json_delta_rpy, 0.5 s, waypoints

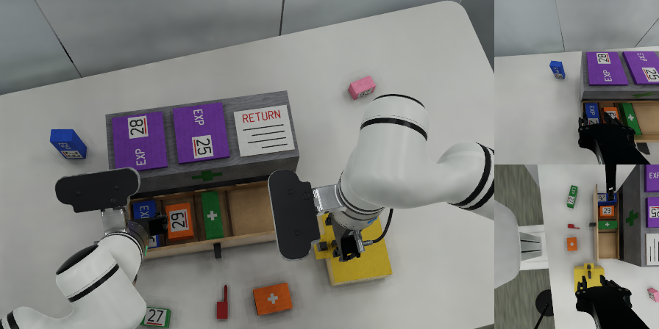R 294 -123 145, -4 0 -100, 100 -4 -4, 39. L 397 156 68, 43 -3 -90, -7 -100 0, 46. Camera 164 37 900, 33 -7 -94, -22 -98 0

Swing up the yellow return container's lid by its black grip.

{"right": {"position": {"x": 1.8, "y": -2.1, "z": -27.4}, "rotation": {"roll": -14.0, "pitch": -0.1, "yaw": -0.3}}, "left": {"position": {"x": -0.1, "y": -0.3, "z": 0.2}}}
